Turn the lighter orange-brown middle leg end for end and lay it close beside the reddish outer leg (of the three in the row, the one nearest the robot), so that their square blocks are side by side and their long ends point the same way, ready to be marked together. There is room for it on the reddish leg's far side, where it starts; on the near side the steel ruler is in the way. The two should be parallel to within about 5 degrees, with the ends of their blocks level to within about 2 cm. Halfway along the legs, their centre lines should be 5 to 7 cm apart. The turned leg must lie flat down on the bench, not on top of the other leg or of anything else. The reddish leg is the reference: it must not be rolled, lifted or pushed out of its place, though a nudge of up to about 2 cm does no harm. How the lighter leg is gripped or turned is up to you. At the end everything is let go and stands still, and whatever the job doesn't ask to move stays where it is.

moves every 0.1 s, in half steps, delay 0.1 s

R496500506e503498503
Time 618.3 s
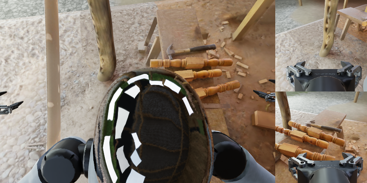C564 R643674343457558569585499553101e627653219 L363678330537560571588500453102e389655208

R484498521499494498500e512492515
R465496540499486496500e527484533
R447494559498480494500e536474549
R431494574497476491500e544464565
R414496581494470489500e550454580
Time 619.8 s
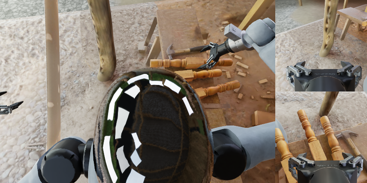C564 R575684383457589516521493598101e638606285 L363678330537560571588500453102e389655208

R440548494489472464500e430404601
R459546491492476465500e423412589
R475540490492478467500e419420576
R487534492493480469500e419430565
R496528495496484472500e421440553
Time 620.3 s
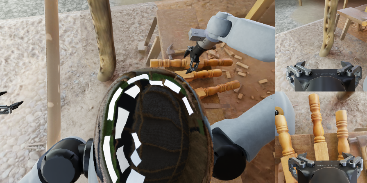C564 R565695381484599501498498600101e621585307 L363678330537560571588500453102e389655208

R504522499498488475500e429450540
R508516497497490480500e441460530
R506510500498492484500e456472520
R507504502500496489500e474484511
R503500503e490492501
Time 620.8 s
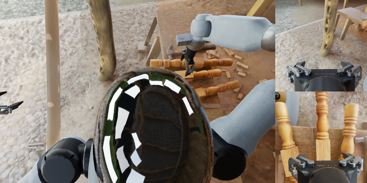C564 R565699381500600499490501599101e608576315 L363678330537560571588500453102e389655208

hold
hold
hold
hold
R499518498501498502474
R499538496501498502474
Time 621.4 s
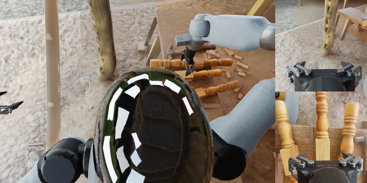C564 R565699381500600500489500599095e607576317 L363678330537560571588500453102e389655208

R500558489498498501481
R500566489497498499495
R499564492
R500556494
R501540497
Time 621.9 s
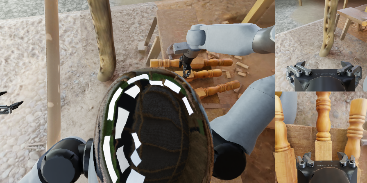C564 R565713380500600500488500599076e606581321 L363678330537560571588500453102e389655208

R501530497
R500516500500498500460
R500506500500498500460e492496503
R500502500500500500460e492494503
R502502499500500500460
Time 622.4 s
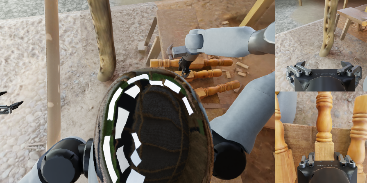C564 R565717380500600500488500599053e605583323 L363678330537560571588500453102e389655208

R500502500500500500460
R500502500500500500460
R502484499
R502466499
R499432503
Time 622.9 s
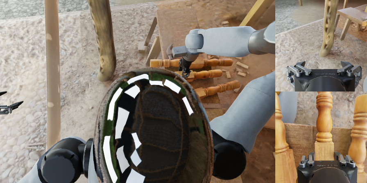C564 R566715379500600499488501599053e605581321 L363678330537560571588500453102e389655208

R496408508
R497402510
R498406511
R497444510
R497476510
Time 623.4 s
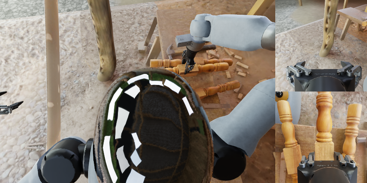C564 R566696379500600499488501599053e606573314 L363678330537560571588500453102e389655208

R498494505
R498494505
R498494505
R498494505
R498494505
R499496504
R499498503
hold
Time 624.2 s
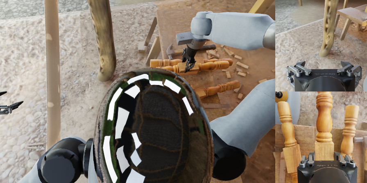C564 R565695380500600499488501599053e607572312 L363678330537560571588500453102e389655208

hold
R516498486500488500490
R534498471500478500490
R550502455500472500490
R551502452500470500490
R541500460498478501490
R533500467498478501490
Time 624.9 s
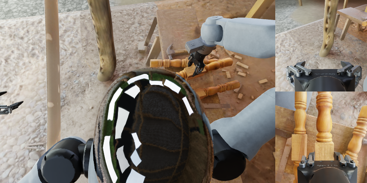C564 R576695371500600500465500594053e614572304 L363678330537560571588500453102e389655208

R530500472500476500490
R529502473500480500490
R520500478500486500490
R509500488500466500490
R502500495499444498490
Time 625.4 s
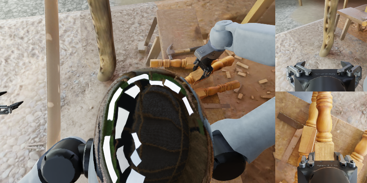C564 R581695366500600500443500582053e619573298 L363678330537560571588500453102e389655208

R499502498499430498490
R497502499500420500490
R497504499498418501490
R499504498498418501490
R497502499500418500490
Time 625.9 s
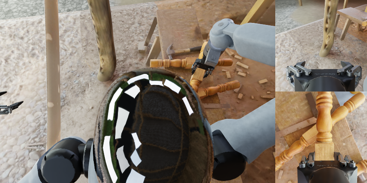C564 R582694366501600500403501522053e617571299 L363678330537560571588500453102e389655208

R495502498501418502490
R513496489498408494490e302362541
R526496478493394492490e378420522
R523496469491384493490e439464509
R519496470491382493490e471482502
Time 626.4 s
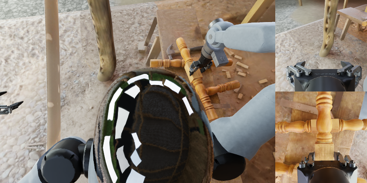C564 R580695369499600504408500461053e600559303 L363678330537560571588500453102e389655208

R512498474492380494490
R509498478494382494490
R507500485494388496490e463482509
R504500488495398498490e457480509
R508500493497422497490
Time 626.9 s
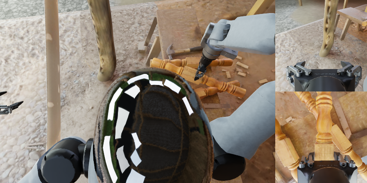C564 R581695367499600501479501402053e596557304 L363678330537560571588500453102e389655208

R508502497499436498490
R503510497500452500490
R501516496500468500490
R502518493498478501490e491502512
R502518493497486499490e489502512
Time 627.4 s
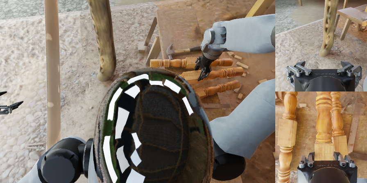C564 R581696367499600501519501402053e593556305 L363678330537560571588500453102e389655208

R505516496499490498490
R503516497499490498490
R501516496498492501490
R500516494498492501490
R501510497
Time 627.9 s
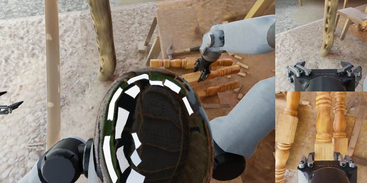C564 R582699367499600501527501404053e593557307 L363678330537560571588500453102e389655208

R501506497
R501504496
R501504497
R501502497
R501502497
R501504497
R501502497
R501502497
R501504497
R501502497
R501502497
R501502497
R507530495
R511552496497500499490
R512552492
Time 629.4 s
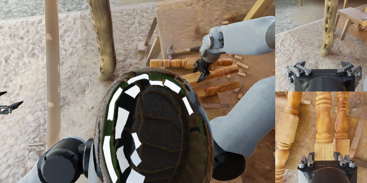C564 R582704367499600501528501404053e593559309 L363678330537560571588500453102e389655208

R509542495
R506536498
R503534497
R501528497e490512520
R501522497e489508517
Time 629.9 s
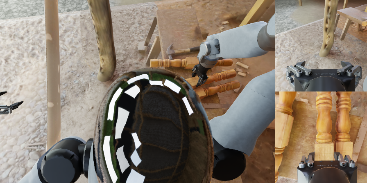C564 R583712367500600500528500404053e593564315 L363678330537560571588500453102e389655208

R503516497
R505514496
R503514497
R503516497
R504510499
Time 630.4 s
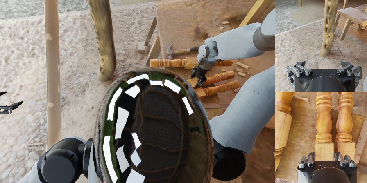C564 R583716366500600500528500404053e592565317 L363678330537560571588500453102e389655208

R504510499
R502510499
R501508497
R502504499
R502504499
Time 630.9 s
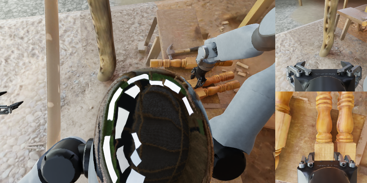C564 R583717367500600500528500404053e592566318 L363678330537560571588500453102e389655208

R501504497
R501504497
R501504497
R501504497
R501504497
R501504497
R501504497
R501504497
R501504497
R501504497
R501504497499500498514
R501504497499500498508
R501504497500500500505
hold
R501500496
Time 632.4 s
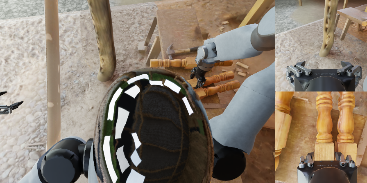C564 R583717367500600501528501404060e592565318 L363678330537560571588500453102e389655208

R501500496
R501482496
R501464496
R501430497
R501406497
R501394502502500499522
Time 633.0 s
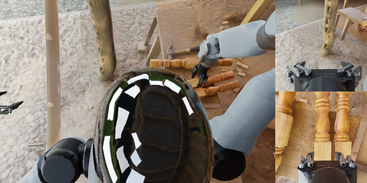C564 R583705366500600499528499404060e591560312 L363678330537560571588500453102e389655208

R499394503502500499522e474446439
R499436503502500499515e476466464
R505478502
R505500496
R503500497
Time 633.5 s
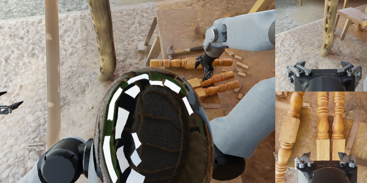C564 R583692367501600501528500404081e588553304 L363678330537560571588500453102e389655208

hold
hold
hold
hold
hold
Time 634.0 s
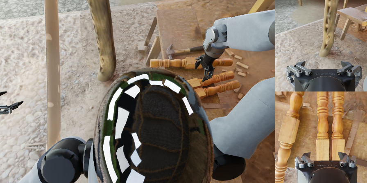C564 R583692366501600500528500404081e588553303 L363678330537560571588500453102e389655208

hold
hold
hold
hold
hold
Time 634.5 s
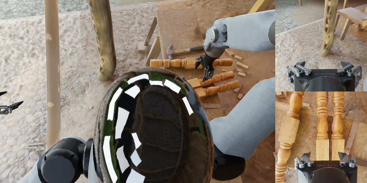C564 R583692366501600500528500404081e588553303 L363678330537560571588500453102e389655208

hold
hold
hold
hold
hold
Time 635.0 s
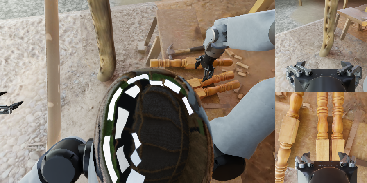C564 R583692366501600500528500404081e588553303 L363678330537560571588500453102e389655208

done
